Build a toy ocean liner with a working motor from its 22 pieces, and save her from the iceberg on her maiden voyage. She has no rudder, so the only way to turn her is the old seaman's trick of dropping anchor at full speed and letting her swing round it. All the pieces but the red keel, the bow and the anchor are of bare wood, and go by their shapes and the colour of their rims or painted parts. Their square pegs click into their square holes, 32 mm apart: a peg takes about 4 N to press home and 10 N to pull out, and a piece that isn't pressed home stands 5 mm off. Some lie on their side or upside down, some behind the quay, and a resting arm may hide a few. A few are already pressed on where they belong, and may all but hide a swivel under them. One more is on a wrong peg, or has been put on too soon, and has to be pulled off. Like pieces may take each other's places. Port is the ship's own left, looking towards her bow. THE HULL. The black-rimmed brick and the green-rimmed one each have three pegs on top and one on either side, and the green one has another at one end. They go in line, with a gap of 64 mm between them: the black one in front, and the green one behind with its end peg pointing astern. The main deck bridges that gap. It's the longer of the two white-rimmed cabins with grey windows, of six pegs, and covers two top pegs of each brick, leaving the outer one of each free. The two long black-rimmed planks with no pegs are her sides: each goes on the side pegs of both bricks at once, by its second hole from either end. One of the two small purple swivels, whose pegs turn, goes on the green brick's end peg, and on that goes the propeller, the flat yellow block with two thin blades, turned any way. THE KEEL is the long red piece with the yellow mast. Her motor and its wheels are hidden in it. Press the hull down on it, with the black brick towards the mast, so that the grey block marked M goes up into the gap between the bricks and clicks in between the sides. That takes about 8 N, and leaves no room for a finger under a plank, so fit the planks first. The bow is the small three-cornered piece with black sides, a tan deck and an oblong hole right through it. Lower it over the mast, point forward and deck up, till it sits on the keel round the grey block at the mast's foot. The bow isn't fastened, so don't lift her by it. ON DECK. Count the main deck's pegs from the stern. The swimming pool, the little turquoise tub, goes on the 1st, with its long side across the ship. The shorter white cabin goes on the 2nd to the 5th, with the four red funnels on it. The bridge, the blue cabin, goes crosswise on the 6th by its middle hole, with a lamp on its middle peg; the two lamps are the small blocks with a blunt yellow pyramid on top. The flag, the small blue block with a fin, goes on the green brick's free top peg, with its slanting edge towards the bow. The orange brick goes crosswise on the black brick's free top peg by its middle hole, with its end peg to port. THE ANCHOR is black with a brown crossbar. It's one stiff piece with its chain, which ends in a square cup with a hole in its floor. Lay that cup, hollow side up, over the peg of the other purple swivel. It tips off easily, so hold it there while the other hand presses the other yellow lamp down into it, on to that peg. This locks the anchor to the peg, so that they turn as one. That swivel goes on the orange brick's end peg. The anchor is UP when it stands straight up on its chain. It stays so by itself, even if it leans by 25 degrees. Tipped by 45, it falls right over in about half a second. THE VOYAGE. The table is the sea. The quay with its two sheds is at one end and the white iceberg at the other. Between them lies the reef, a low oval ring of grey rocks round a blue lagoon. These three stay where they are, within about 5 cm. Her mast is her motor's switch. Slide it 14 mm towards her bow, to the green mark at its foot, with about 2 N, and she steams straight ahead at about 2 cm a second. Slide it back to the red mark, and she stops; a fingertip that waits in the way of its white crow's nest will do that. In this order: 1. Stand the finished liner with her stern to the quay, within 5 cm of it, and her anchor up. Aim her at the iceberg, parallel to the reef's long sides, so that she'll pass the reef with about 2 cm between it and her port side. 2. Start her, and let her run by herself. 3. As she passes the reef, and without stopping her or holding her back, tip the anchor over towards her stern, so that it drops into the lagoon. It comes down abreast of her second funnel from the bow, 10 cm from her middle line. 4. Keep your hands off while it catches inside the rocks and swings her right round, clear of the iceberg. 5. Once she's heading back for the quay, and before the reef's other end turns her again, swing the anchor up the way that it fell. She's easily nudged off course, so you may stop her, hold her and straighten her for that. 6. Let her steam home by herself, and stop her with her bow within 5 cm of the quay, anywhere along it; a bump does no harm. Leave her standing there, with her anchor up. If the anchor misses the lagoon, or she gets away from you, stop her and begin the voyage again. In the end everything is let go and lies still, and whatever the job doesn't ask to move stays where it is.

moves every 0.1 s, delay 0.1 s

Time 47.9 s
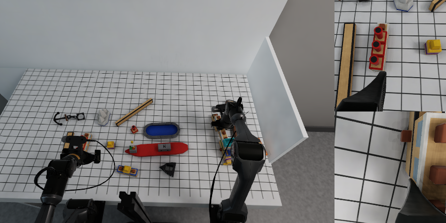C557 R580736375498599514599500513031 L420711335495580559600506500100

R498555452477501502490
R498554453477501502490
R497560446474501502490
R497560446474501502490
R497557447474501502490
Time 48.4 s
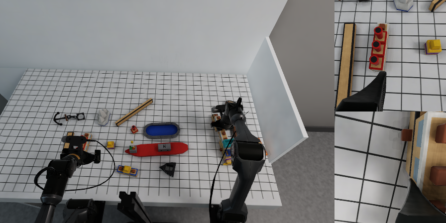C557 R580737375498599513599500513031 L420711335495580559600506500100

R497557447474500502490
R497557447475500502490
R497557447475500502490
R497557447474501502490
R497557447474501502490
R497557447475501502490
R497557447475500502490
R497557447474500502490
R497557447474500502490
R497557447475501502490
R497557447474501502490
R500500500500500500490
hold
R500508498496500500490
R500510495495500500490
R500511494495500500490
R500511493495500500490
R500511493495500500490
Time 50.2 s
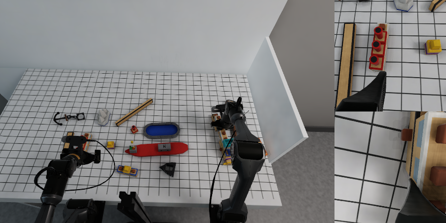C557 R580737376498599512599500513031 L420711335495580559600506500100

R500501494496500500490
R500491494496500500490
R500480495496500500490
R500471495497500500490
R500469497
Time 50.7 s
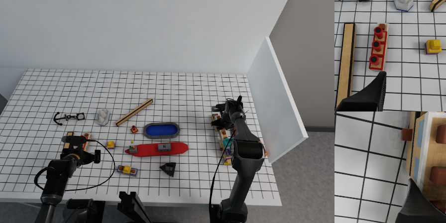C557 R580735375498600509599501513031 L420711335495580559600506500100

R501470498
R501476499
R501482499
R501487499
R501489499
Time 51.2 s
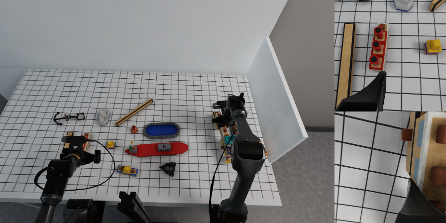C557 R580730375498600507599501514031 L420711335495580559600506500100

R501489499
R501490499
R501491499
R501492499
R501492499
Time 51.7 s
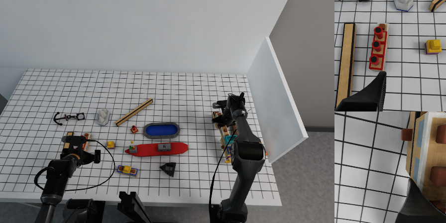C557 R580729375498600508599501514031 L420711335495580559600506500100

R501493499
R501493499
R501493499
R501493499
R501493499
R501494500
R501496500
R501498500
hold
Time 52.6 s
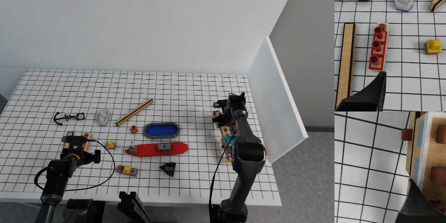C557 R580727375498600509599501514031 L420711335495580559600506500100

hold
L492500502497500501460
L484500505493501502460
L474507507491502501471
L469514508490502499490
L471517507492502498500
